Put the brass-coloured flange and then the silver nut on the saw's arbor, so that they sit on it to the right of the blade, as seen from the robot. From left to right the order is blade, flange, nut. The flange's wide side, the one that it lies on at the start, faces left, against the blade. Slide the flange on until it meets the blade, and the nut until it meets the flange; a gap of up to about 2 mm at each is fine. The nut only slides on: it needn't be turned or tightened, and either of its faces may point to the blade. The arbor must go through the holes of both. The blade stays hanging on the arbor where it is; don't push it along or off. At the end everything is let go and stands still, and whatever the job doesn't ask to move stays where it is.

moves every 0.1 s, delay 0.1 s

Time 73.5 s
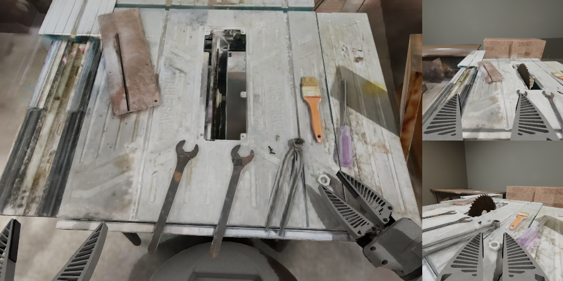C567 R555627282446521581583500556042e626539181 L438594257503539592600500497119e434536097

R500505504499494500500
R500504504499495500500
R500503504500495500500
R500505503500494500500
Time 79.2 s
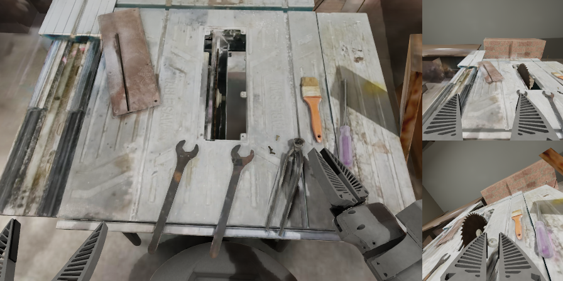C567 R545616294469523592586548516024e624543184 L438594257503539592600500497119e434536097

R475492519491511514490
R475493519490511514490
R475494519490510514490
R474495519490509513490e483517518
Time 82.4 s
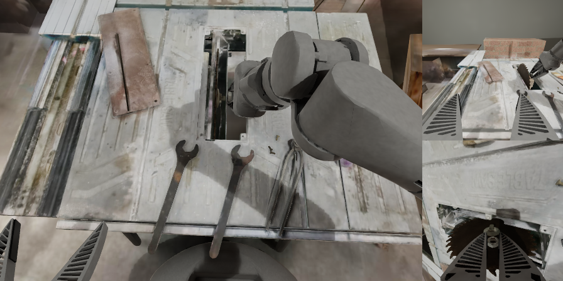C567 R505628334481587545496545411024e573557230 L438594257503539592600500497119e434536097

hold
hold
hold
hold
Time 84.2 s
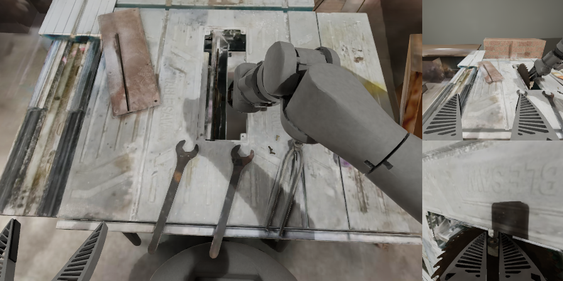C567 R506642344481587546495546411024e561560230 L438594257503539592600500497119e434536097

R499509500
R500506502
R499506503
R499504502
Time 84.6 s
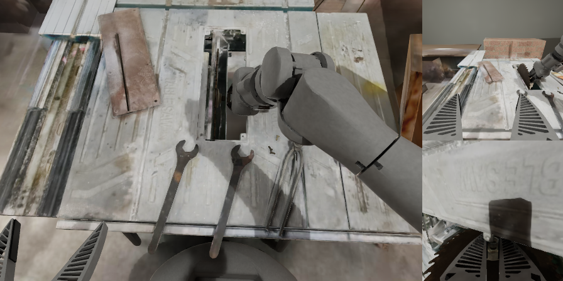C567 R506645344481587545495545411024e558560229 L438594257503539592600500497119e434536097

R499501501
hold
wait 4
R498500501
R497501501
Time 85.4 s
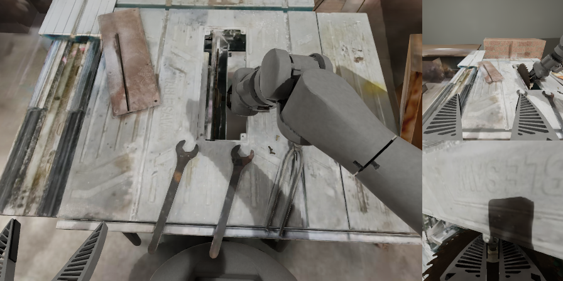C567 R506646344481587545495545411024e557560229 L438594257503539592600500497119e434536097

R497501501
R497500501
R497500500
R496500500
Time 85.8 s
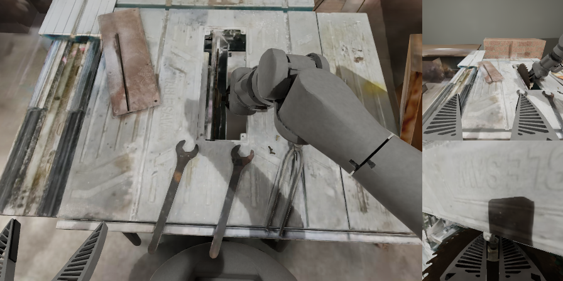C567 R504646345481587545495545411024e556560230 L438594257503539592600500497119e434536097

R497500500
R496500500
R497500500
R497500501
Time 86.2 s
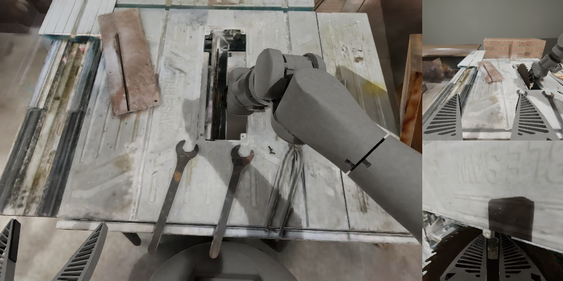C567 R503646345480587545495545411024e555560230 L438594257503539592600500497119e434536097

R500500500
R500500500
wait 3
R499500500
R498500500
R497500500
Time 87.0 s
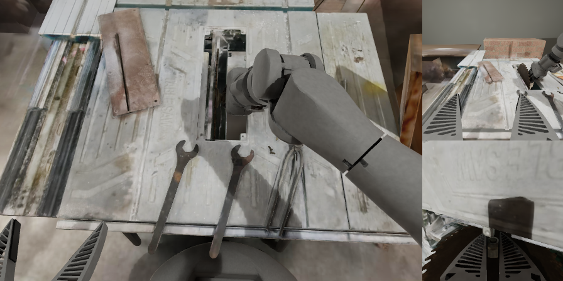C567 R502646345481587545495545411024e555560230 L438594257503539592600500497119e434536097

R497500500
R497500500
R496500500
R495500500
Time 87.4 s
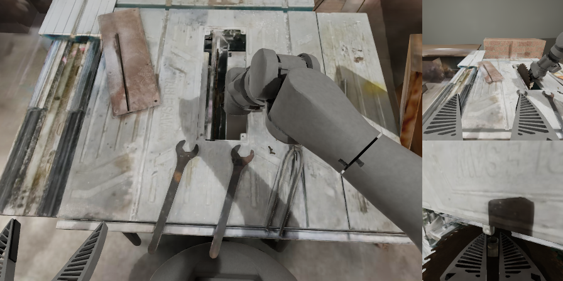C567 R502646345481587545495545411024e554559230 L438594257503539592600500497119e434536097

R500500500
hold
hold
hold
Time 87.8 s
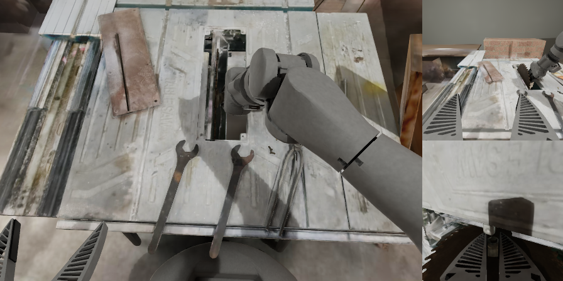C567 R502646345481587545495545411024e553559230 L438594257503539592600500497119e434536097

hold
R499501500
R498501500
R499501500500501500514
R499501499500501500513
R499500499500500500510
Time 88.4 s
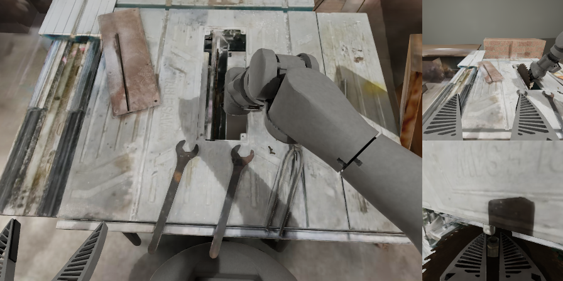C567 R501646345481587545495545411030e553559230 L438594257503539592600500497119e434536097

R501501499
R502502499
R501502499
R504501499
R506501499
R506495497
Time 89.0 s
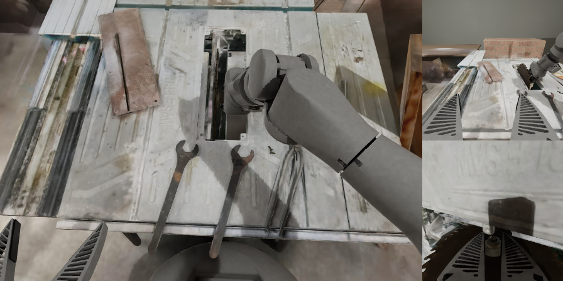C567 R502646345481587545495545411035e554560230 L438594257503539592600500497119e434536097

R505489495
R507481492
R509475489
R511466484
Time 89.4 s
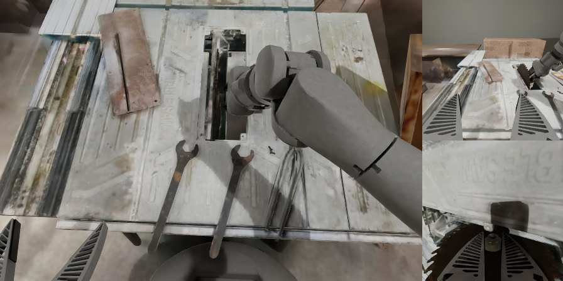C567 R503641342481587545496545411035e560561229 L438594257503539592600500497119e434536097

R513459480
R514455479
R515454479
R510469490
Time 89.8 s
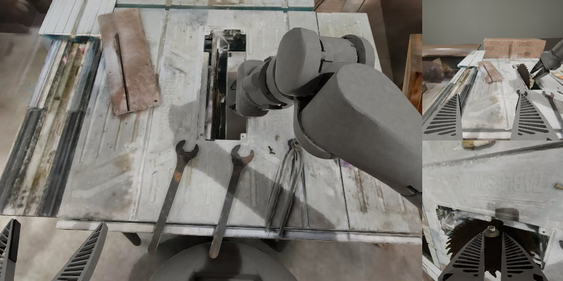C567 R507626332481588544496544410035e571560228 L438594257503539592600500497119e434536097

R505486500e509492504
R502496502e503495504
R501497503
R500497502
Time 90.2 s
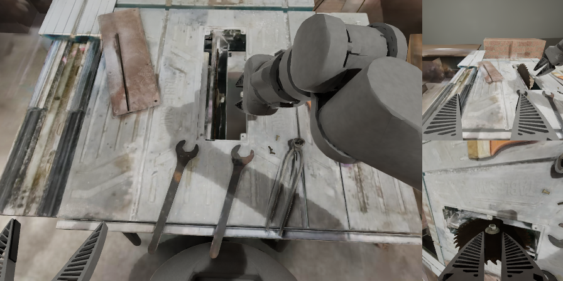C567 R509621331481587545495545411035e576558229 L438594257503539592600500497119e434536097

R500498502
R500498501
hold
hold
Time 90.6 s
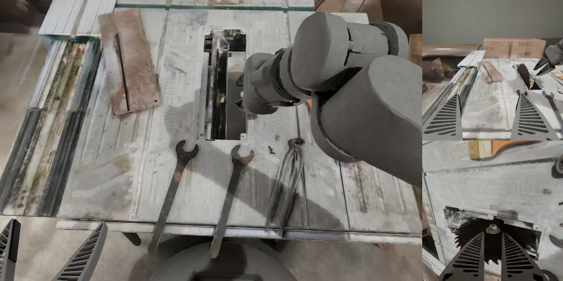C567 R509620331481587545495545411035e576558229 L438594257503539592600500497119e434536097

hold
hold
hold
hold
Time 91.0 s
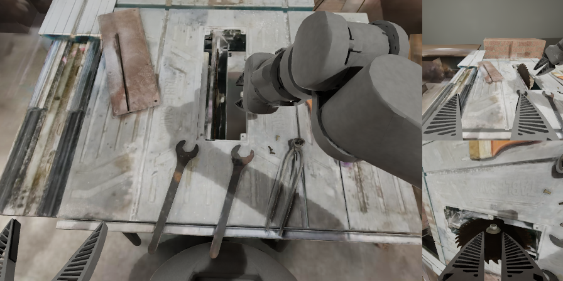C567 R509620331481587545495545411035e576558229 L438594257503539592600500497119e434536097

hold
hold
hold
hold
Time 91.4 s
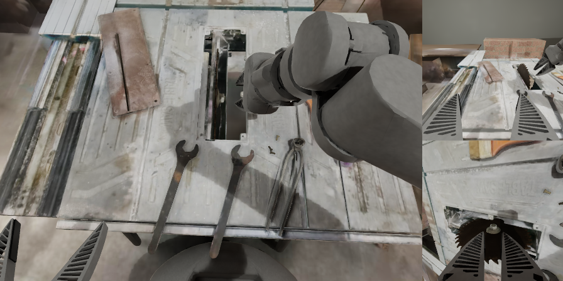C567 R509620331481587545495545411035e576558229 L438594257503539592600500497119e434536097

hold
hold
hold
hold
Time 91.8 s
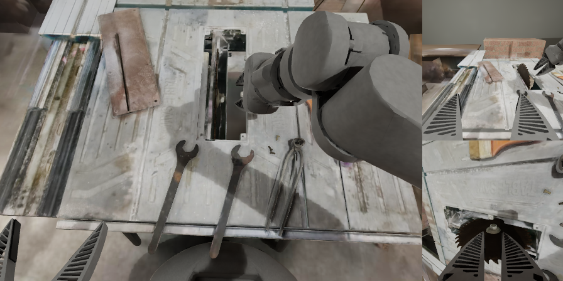C567 R509620331481587545495545411035e576558229 L438594257503539592600500497119e434536097

done
